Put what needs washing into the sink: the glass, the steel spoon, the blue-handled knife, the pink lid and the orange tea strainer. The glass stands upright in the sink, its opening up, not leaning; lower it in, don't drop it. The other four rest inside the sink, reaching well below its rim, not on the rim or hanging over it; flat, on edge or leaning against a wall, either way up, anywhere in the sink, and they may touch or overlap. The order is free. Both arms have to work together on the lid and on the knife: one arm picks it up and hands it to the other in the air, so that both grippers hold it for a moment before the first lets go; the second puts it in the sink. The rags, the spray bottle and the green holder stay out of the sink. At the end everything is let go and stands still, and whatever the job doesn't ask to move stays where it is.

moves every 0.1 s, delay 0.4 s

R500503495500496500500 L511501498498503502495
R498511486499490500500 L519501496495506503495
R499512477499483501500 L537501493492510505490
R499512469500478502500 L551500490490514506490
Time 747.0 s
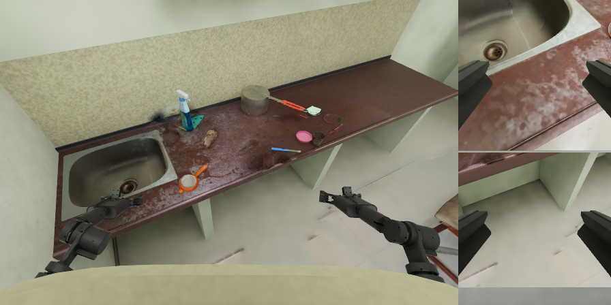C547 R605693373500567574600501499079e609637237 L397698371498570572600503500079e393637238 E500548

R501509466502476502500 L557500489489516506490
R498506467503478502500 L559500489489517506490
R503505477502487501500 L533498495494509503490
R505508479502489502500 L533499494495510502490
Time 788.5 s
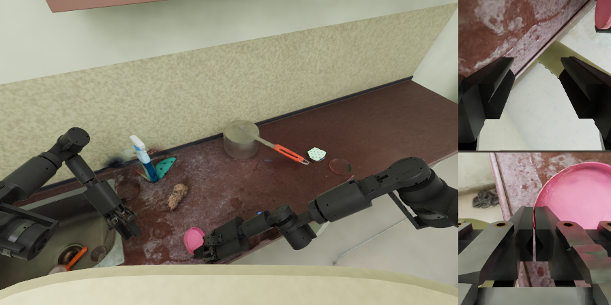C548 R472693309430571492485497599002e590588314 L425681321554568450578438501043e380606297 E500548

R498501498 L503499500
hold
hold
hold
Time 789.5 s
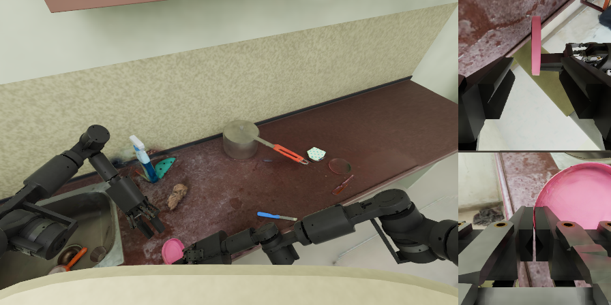C548 R458693300423563491483494598002e586602307 L443679321558563449578438510043e388609297 E500548

L513515487500500500494
L511512489500500500494
L506506494499500500489
L501501499499500500489
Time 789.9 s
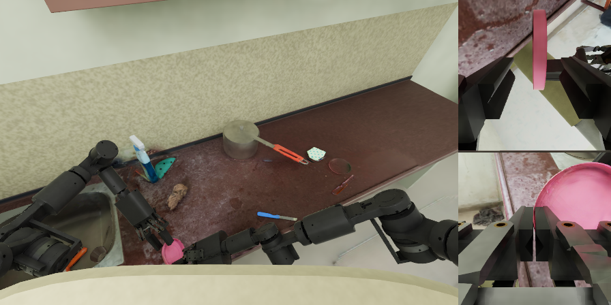C548 R458693300423563491483494598002e586602307 L450687314558563449577437510043e390616291 E500548

L500500501500500500489
L500500500500500500489
L500500500500500500489
L500500500500500500489
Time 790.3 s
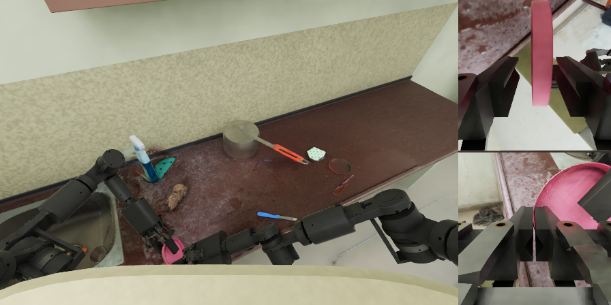C548 R458693300423563491483494598002e586602307 L454691310558563449577437510032e392619288 E500548

L500500500500500500492
L500500500500500500494
L500500500500500500494
L500500500500500500495
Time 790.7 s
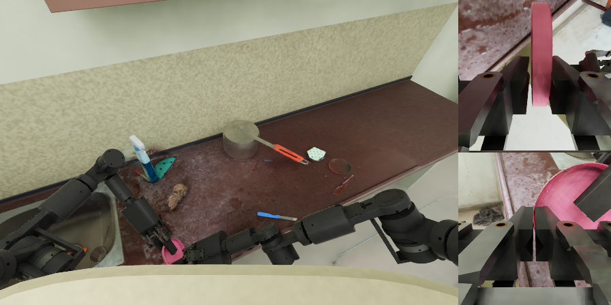C548 R458693300423563491483494598002e586602307 L454691311558563449577437510013e392619288 E500548

L500499500501500500495
L500499500500500500504
hold
hold
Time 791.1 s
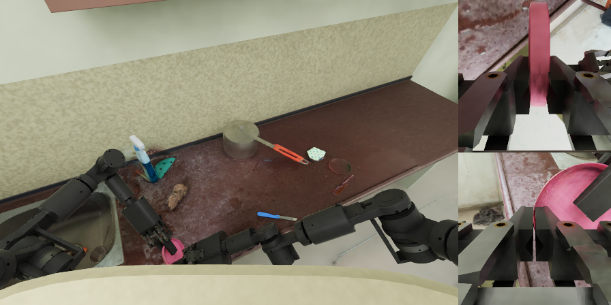C548 R458693300423563491483494598002e586602307 L454691311558563449577437510011e392619288 E500548

hold
hold
R500499500500500500521
R500499500500500500521
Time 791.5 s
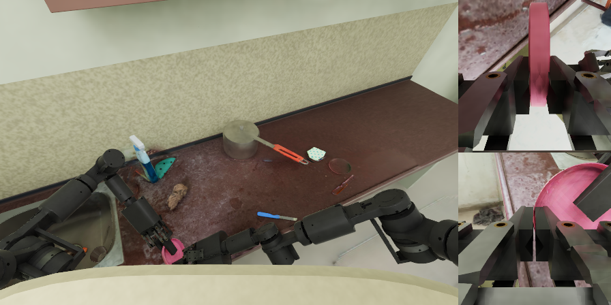C548 R458693300423563491483494598002e586602307 L454691311558563449577437510011e392619288 E500548

R509492501500500500516 L489499503502498503500
R519485502 L478497506503496505500
R534485509499502495505 L459497510504492508500
R546486515498503491505 L445496514506488511500
R555488522499504487509 L438498514507487512500
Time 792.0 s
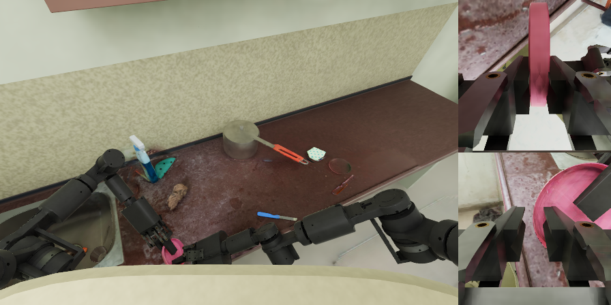C548 R459692300423563490483494598019e587600308 L454691311558564450577438510011e391619288 E500548

R561492526498505483507 L437499515507486512500
R561494531498506482509 L436499516507485511500
R560495534499506483507 L436500516508485510500
R559497535499506483508 L436501516508484509500
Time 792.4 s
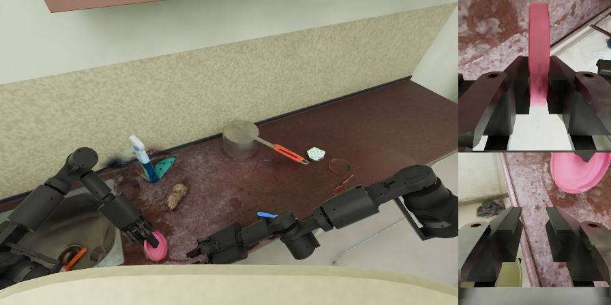C548 R474685304428569491485497599024e595587315 L435689316555575463583448517011e380621279 E500548

R558500537499506482506 L436502516508484508500
R555502539500506483506 L436507516509483507500
R554504541500506483500e461475484 L437511516510482507500
R553507541500506483505 L440519514510481506500
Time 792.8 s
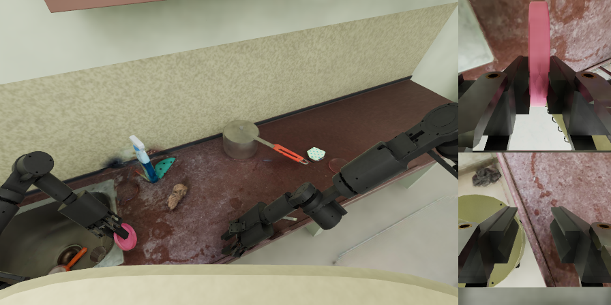C548 R501684317449586494495504600033e591557320 L407689323548586484585458532011e367621268 E500548

R552509541501505483500 L442526515511480504500
R547510541501506484500 L447535513512480503500
R543512540501505485500 L452541512512480502500
R532510528501503489500e498525501 L460548510512481501500
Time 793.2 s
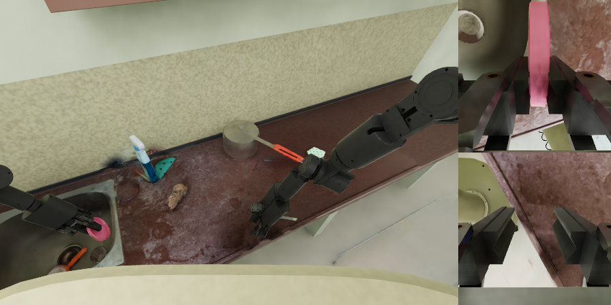C548 R525686334472596497508505600038e574541314 L380693331539592509579462548011e360622255 E500548

R520507518501502492500e505518504 L464552510513482500500
R509504509500501496500 L472554508512484498500
R502501501 L478554506510485497500
L488545504506491498500
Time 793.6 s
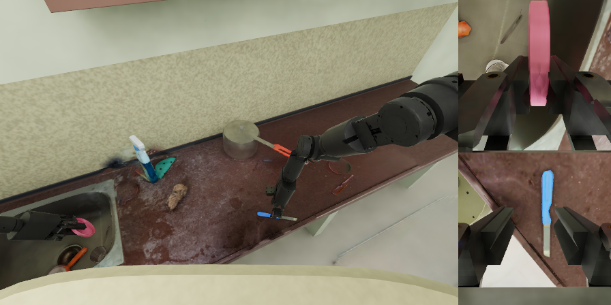C548 R545690352495600501518500598040e564547311 L357708337528589536564454562011e364626244 E500548

L496536503503496499500
L499525502501498499530
Re508500504 L499515504500499499530
Re508500504 L500508502500500500523
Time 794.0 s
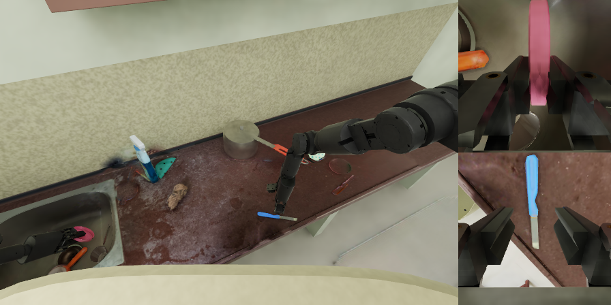C548 R548692356500600501519499598040e565551312 L346733338520581555549444566011e370629245 E500548

L499499503500499500506
hold
hold
hold
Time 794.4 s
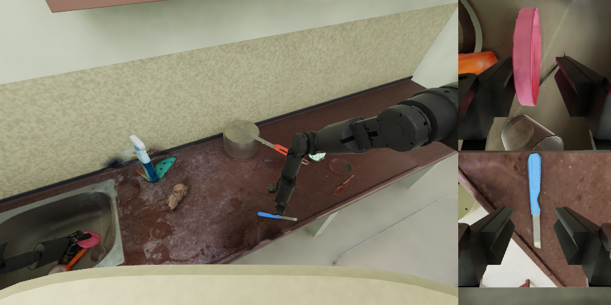C548 R548692355500600501519499598040e566551312 L345743339519580557548442566037e368626255 E500548

hold
R502511500 L497501489
R503521500500499500500 L493502478501500499500
R503531499 L495496479500499499500
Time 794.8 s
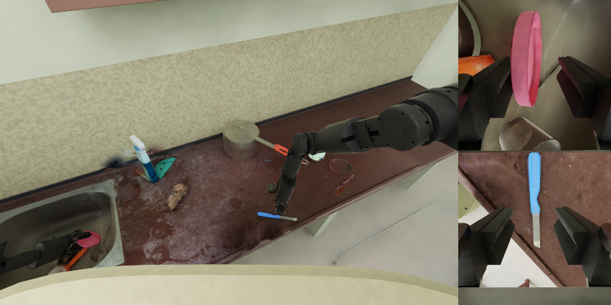C548 R548692355501600501519499598040e567551312 L345742340519580557547442566039e368626255 E500548

R503538500499499501500 L497488484
R502534498e511536501 L508475493498499500500
R502526498 L515460506497498499500
R501519498500500500495 L524453509496499500500
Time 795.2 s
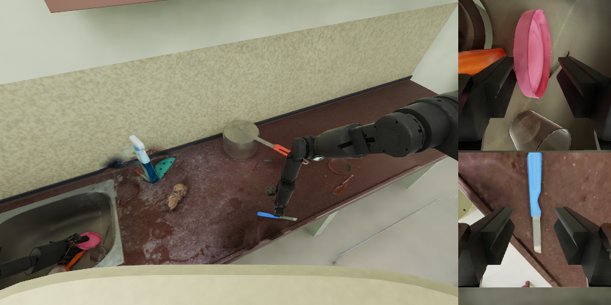C548 R548698355500600501518499598040e568557313 L344742335519580557547441566039e368627251 E500548

R501514498500500500495 L531449511495497499500
R500506499500500500490 L540452511496497500505
R500501500500500500490 L545455512496497500505
R500500501500500500490 L552463511495496499505
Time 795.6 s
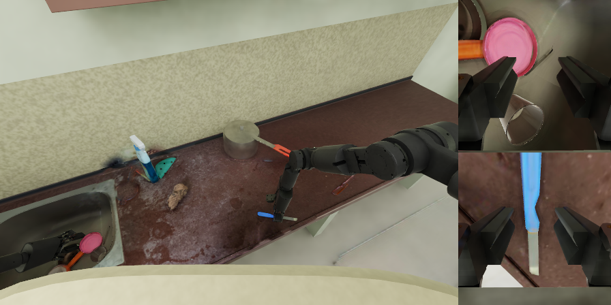C548 R549711356499600500517500599040e571570313 L347728335518581556542442570039e373631237 E500548

R500500500500500500490 L555468510496496499500
R500500499500500500490 L561476509496497499500
R500500500500500500490 L563482507496497499500
R501500500500500500492 L566488506496496499500
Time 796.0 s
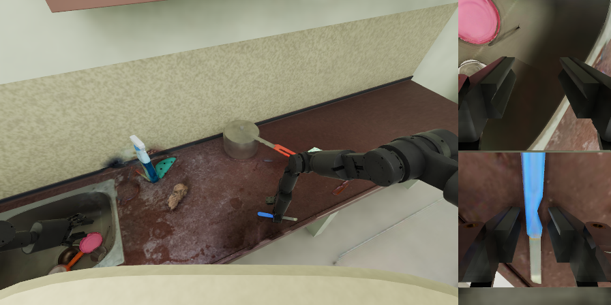C548 R549713355499600501517500599025e571574312 L365708340516585550537447577042e385635235 E500548

R501499500500500500495 L566494505496496499500
R500499500500500499495 L567495504497497499500
R500500500500500499505e505502502 L567496502497496499500e532497501
R500490500e506488506 L567494500496496499500e524497500
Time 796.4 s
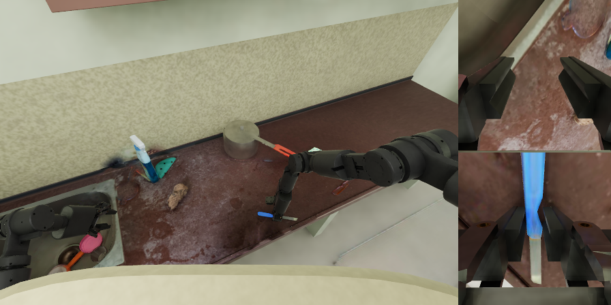C548 R549713356499600501517500599017e571574312 L392698344515588546531452582042e403638240 E500548

R499479499 L566492498496497500500
R492471500502500502500 L565487496497497500500
R484467499503499504500 L565484494497497500500e511497508
R466472497507498507500 L562480492496496500500e500499516
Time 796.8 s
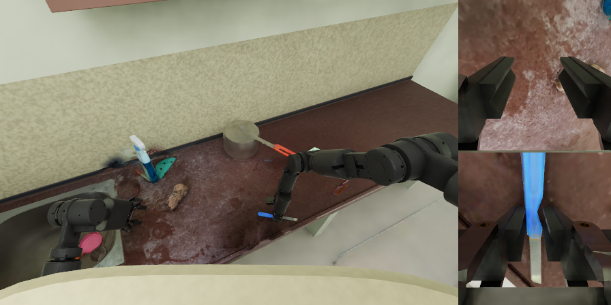C548 R549713355500600500517500599017e572572313 L421695347514589543524455586042e422637243 E500548

R451479494510497510500 L559477490496497500500
R443487491511496511500 L555472489497497500500
R440493489512496512500 L551470487497497500500e502493531
R439496489512496512500 L535476490e499494527
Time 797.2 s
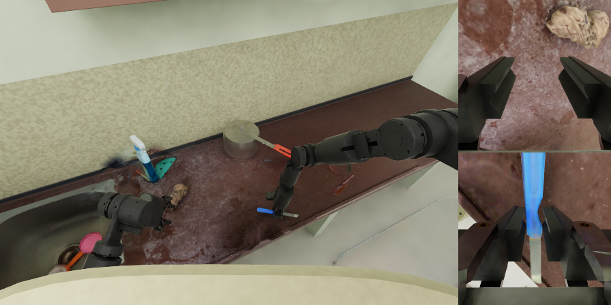C548 R545701354496600504517496598017e572559315 L450689344512592538517460590042e432634247 E500548

R439497489512497512500 L521482493499500501500
R442496488511497511500 L510491496
R446495489511497510500 L503498499e487501512
R461495492508498507500 Le481502515
